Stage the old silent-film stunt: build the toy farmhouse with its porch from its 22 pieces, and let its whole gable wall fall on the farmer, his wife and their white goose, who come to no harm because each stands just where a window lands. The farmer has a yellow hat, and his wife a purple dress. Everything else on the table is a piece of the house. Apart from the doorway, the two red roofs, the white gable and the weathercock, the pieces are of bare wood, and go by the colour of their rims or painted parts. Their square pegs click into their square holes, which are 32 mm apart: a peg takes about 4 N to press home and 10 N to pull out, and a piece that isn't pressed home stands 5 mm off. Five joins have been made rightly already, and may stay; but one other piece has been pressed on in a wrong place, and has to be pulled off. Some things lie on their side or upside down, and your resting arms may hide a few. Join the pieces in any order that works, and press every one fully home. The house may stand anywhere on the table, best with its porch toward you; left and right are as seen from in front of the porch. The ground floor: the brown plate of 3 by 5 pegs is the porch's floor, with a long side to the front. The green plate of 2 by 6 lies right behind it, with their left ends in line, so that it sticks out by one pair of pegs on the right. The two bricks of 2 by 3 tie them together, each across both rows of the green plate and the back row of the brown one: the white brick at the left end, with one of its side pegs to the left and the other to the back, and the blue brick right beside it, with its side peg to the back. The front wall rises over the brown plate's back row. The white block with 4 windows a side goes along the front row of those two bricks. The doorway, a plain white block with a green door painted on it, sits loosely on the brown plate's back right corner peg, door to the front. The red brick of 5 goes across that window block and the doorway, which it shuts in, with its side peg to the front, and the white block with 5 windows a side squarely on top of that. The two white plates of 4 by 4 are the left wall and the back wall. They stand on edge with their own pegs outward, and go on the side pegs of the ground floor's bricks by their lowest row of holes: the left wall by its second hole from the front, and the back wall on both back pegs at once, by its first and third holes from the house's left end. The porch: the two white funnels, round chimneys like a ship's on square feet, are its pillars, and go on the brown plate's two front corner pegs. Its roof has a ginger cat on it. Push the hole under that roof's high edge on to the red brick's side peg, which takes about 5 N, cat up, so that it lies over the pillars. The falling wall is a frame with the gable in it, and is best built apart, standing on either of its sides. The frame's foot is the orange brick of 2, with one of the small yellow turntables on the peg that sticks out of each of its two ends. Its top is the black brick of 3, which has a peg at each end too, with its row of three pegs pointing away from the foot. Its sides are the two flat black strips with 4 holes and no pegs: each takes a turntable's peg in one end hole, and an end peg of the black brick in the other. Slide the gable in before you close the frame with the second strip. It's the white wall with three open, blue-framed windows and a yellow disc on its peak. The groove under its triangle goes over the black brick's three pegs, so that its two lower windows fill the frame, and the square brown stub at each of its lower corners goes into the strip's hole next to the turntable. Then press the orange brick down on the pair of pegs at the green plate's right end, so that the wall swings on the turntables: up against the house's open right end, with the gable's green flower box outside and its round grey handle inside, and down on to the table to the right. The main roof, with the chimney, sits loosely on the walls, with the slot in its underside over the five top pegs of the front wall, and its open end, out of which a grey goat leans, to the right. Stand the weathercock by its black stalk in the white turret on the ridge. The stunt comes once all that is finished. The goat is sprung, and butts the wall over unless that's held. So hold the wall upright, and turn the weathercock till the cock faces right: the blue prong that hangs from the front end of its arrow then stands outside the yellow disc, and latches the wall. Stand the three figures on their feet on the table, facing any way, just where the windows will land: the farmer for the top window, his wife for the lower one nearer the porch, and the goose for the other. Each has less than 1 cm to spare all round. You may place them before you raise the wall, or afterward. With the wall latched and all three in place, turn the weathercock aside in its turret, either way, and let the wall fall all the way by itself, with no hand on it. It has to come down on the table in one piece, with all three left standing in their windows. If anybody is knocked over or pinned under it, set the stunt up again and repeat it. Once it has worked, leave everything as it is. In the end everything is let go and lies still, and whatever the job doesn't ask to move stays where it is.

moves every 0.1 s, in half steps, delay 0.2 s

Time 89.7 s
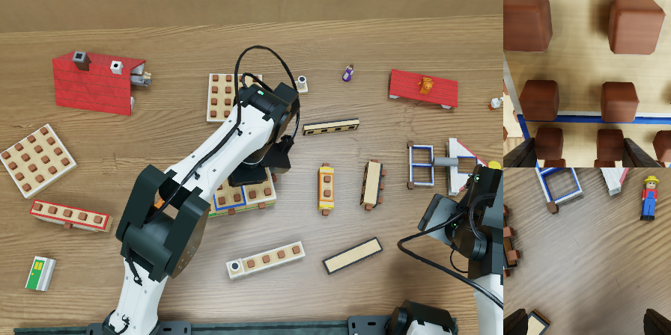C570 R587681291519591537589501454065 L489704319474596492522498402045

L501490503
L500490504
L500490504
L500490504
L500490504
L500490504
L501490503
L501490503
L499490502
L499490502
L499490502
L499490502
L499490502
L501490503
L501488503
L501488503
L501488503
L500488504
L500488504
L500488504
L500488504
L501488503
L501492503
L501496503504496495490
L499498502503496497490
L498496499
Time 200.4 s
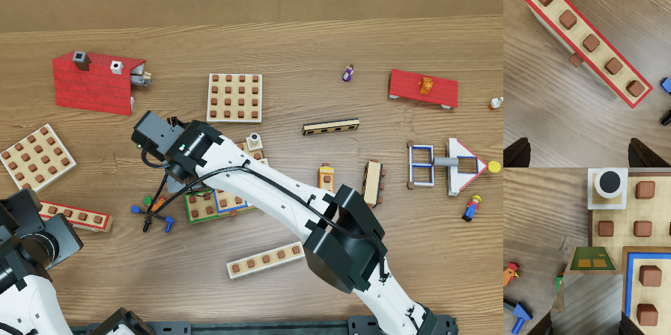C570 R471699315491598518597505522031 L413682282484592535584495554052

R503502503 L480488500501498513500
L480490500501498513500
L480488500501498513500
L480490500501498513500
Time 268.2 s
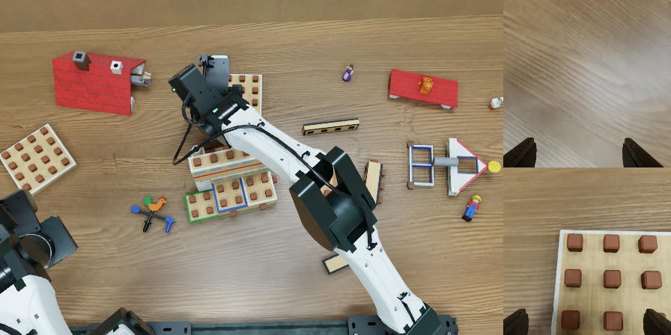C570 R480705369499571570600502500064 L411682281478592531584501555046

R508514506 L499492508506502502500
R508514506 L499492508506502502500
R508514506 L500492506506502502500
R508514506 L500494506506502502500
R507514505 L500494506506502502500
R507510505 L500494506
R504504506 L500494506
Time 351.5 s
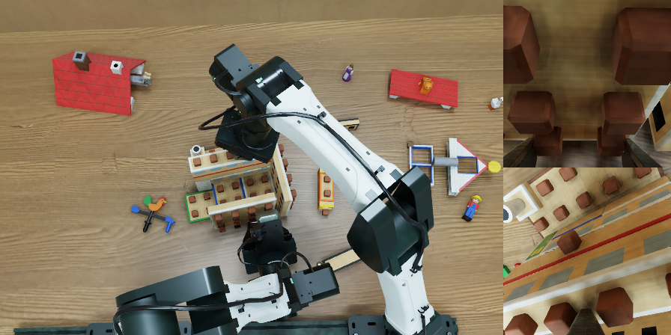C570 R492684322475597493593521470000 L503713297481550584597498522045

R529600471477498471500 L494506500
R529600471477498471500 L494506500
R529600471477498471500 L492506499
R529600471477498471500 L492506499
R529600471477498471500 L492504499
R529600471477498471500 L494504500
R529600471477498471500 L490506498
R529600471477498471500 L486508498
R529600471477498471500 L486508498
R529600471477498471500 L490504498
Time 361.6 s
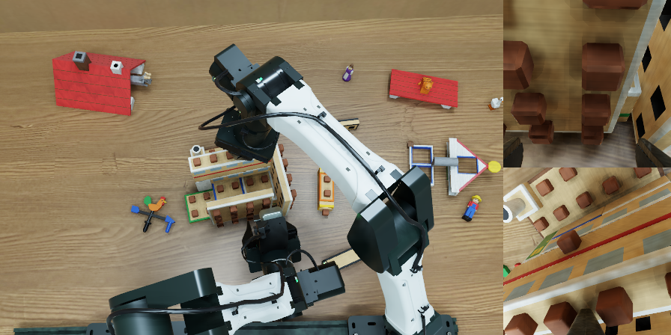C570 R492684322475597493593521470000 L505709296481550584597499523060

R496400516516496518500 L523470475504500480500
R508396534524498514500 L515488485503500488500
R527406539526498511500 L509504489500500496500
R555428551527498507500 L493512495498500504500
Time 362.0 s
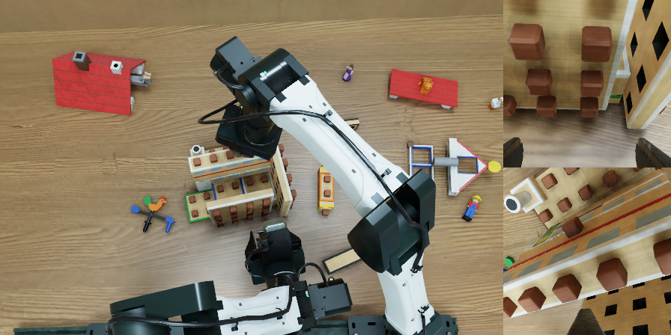C570 R493678321474596493593522469000 L506706291482551584597496523060

R574450557530496506500 L477520497498500510500
R597458562538496503500 L494490500499502502500
R612460564542494503500 L511460500500502494500
R623462558546494500500 L515434500501502492500
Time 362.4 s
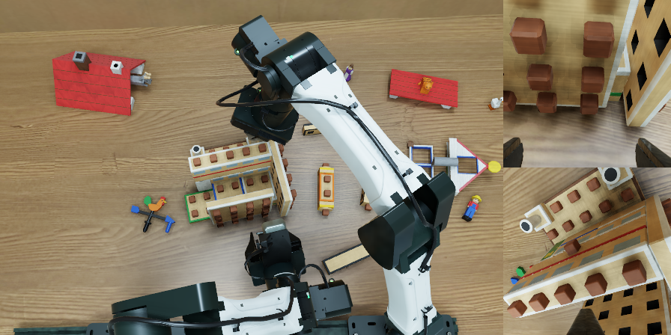C570 R501673329472596501591527470000 L506707291482551584597496523060

R630466552547494496500 L521412502502502490500
R632472538545492491500 L514388502504502491500
R633478530545492486500 L507374499504502491500
R628486532544494484514 L495368502502502490500
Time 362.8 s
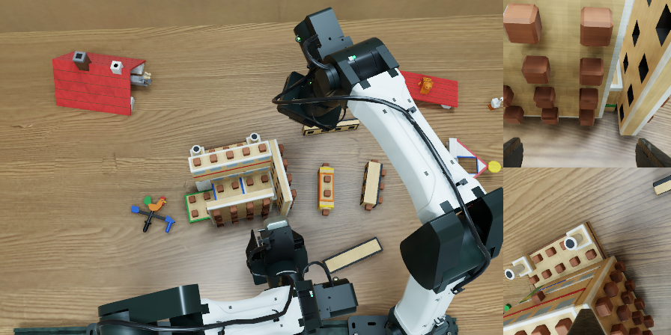C570 R520672338471594520590534473000 L507698291481551584597497523060

R623490536543494481506 L485370505500500489500
R599502539532494481500 L472402510498498495500
R578512537522494483500 L467436512495496496500
R561518536517492485506 L462458512491496501500
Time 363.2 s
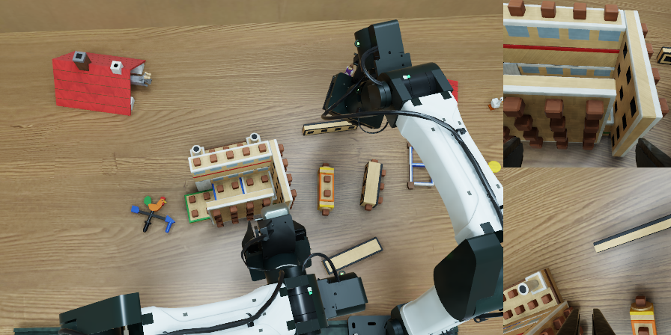C570 R540674344477590538592533479006 L505678291481552584597496524060

R557524539514494486506 L463462511490496502500
R573534554517496481510 L430476516482492506500
R591544566520500478508 L396492521475488513500
R609552567519500475510 L370498520466486514500
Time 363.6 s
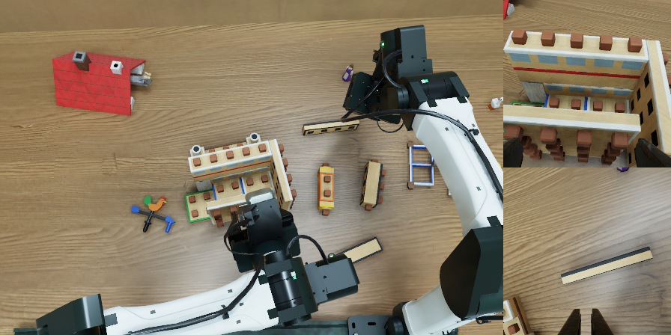C570 R550678350481587545594530482009 L498672294476555580595499530060

R617550562520502474507 L367508512462488514500
R618546554519500471510 L373510499459490509500
R621546546518500468507 L374512486458492506500
R625546539516502468510 L378514471458494502500
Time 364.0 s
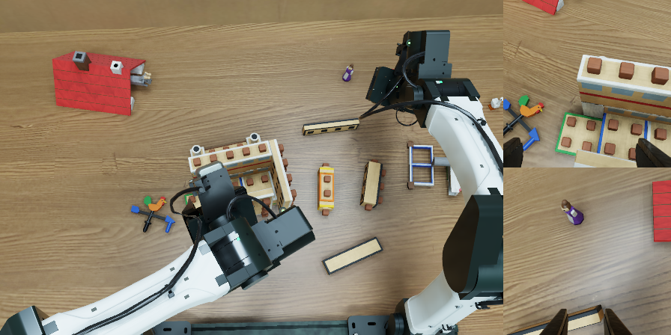C570 R564685361490583555595524482021 L480670299465563569591505542060

R628546532514502467507 L382516461458496497500
R617546525511502470508 L388520447460500492500
R608544521508502471505 L395522434462502488500
R585520529510500476500 L408524420464506483500
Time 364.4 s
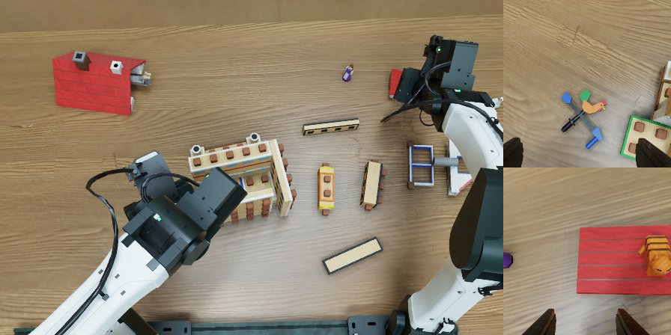C570 R586694369504576565597512480036 L454670297457576549584514553060

R568498539514500478500 L421526415467508480500
R544488536511498483500 L432530430477512477500
R528482531509498489500 L437532448487516475500
R508492516505498493500 L436542477490520476500
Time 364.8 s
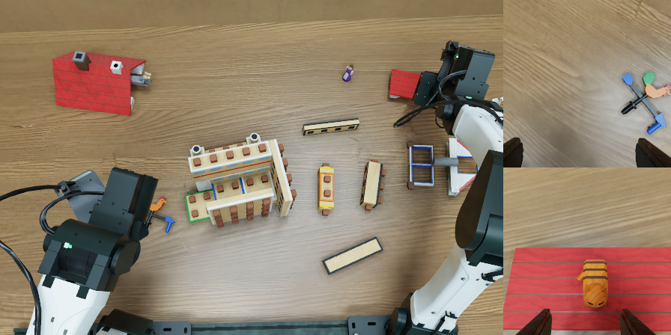C570 R599700372512573568598503479039 L434671284461586532579514559060

R496506505501500498500 L434552498492526477500
R496504505 L440550514497532481500
R500504504 L450544522502534484500
R502502505 L471530523506534490500
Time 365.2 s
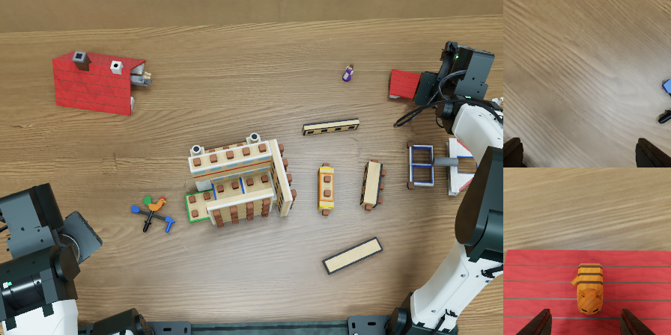C570 R599701373513573568598502480039 L418676279468590529575506566060

R500502504 L486520518507530494500
R500502504 L501512513506524496500
R500502504 L507510509505518498500
R500502504 L510510508503512497500
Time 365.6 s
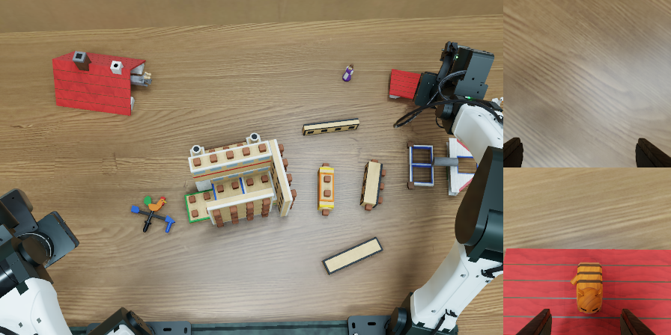C570 R599701373513573567598502479039 L410680281475591532581502559060

R500502504 L510510506503510497500
R500502504 L508510506503508497500
L508510506503506499500
L507510505501506498500
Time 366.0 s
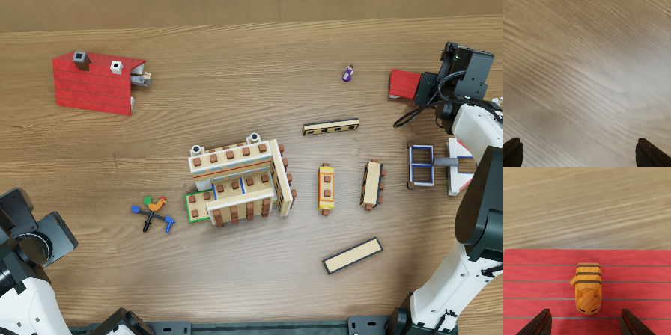C570 R600701373513573567598502479039 L410680282476591534583501556060

L507508505501506498500
L507508505501506498500
L507508505503506499500
L507508505503506499500
L508506506503506499500
L508508506503506499500
L507506505503506499500
L507506505503506499500
L507506505503506499500
L507506505503506499500
L507506505503506499500
L507506503
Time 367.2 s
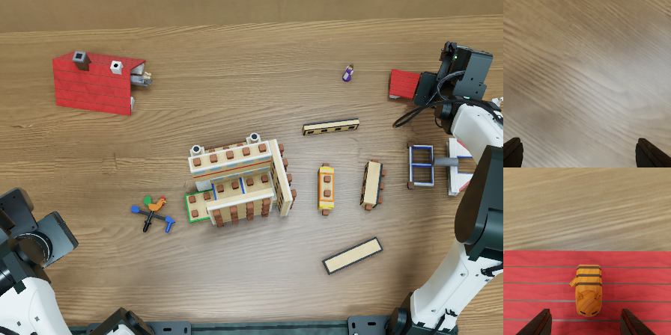C570 R600701373514572568598501479039 L410680282477591534583500556060

L506504502
L504500502
hold
hold
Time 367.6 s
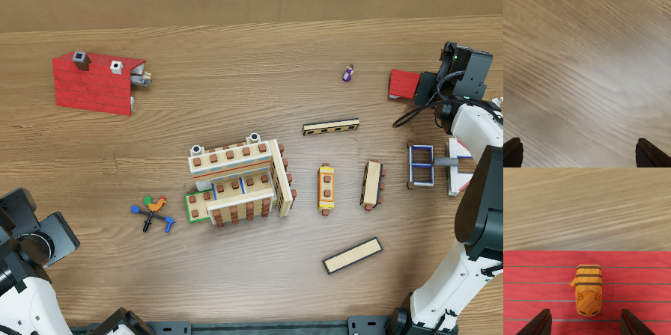C570 R600701373514572568598501479039 L410681282478591535584500554060

R504486517505500498500
R506474533510500498500
R510486543510500496500
R512496548512502496500
R513508547508502497500
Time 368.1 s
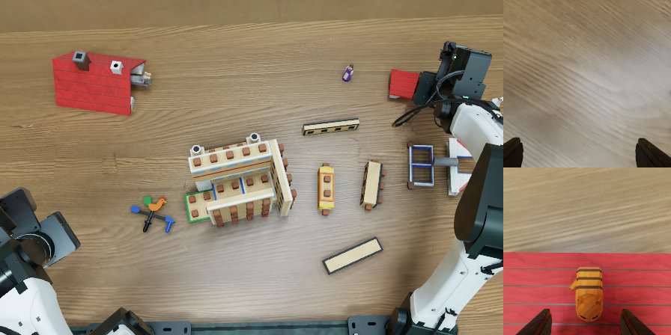C570 R600702375514572568598501479039 L410681282478591535584499554060

R511516541
R509502534
R509488530507502499500
R507482529507502499500
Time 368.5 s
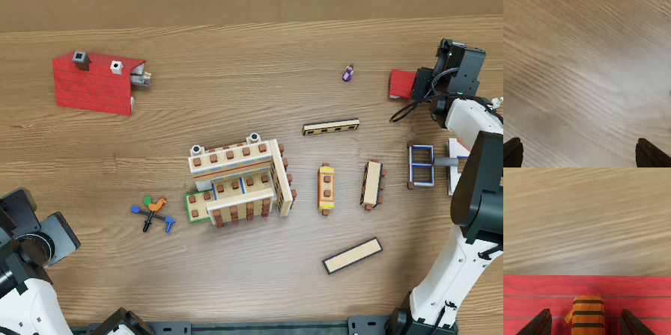C570 R601707380514571569598501479039 L410681282478591535584499554060

R506486522507500499500
R504492512504500500500
R502496505502500501500
R500502500500500500500
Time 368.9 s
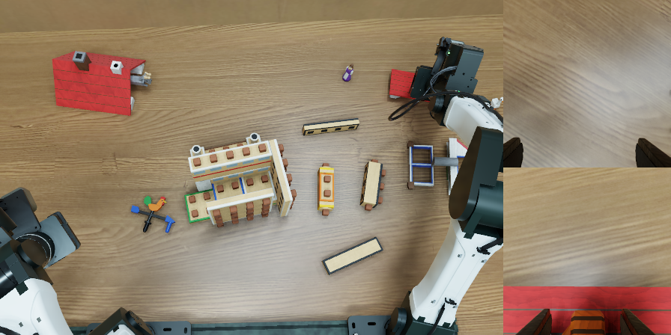C570 R602708382515570570598500479039 L410681282478591535584499554060

R500506496497500501500
R499512493
R499512491
R499512491
R500506496
R501504498
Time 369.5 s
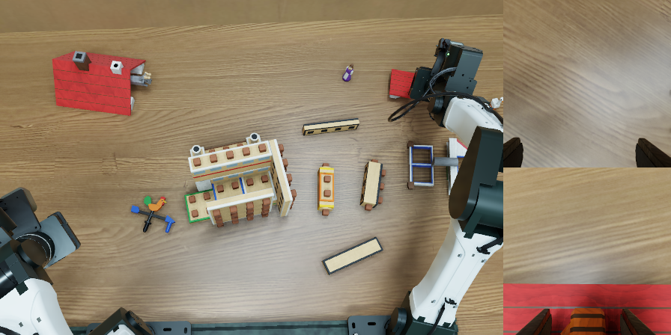C570 R601709381515571569598500479039 L410681282478591535584499554060

hold
hold
R501504498
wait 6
R501500498499500502462
R500500500500500500462
R500498500500500500483
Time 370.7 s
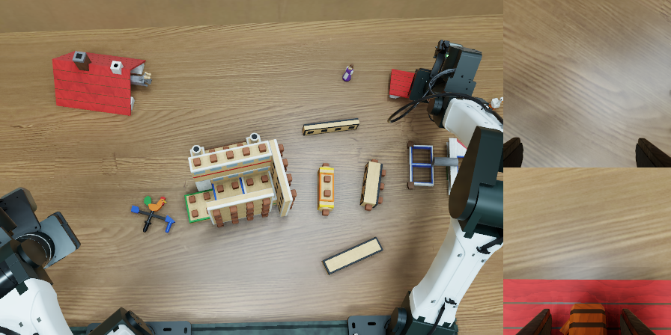C570 R601710381515571569598500479029 L410681282478591535584499554060

R500500500500500500483
R500498500500500500483
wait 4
R495454511507496499490
R492408525514490497490
R481388529514488497490
R472372531517484496490
R449344539522478494490
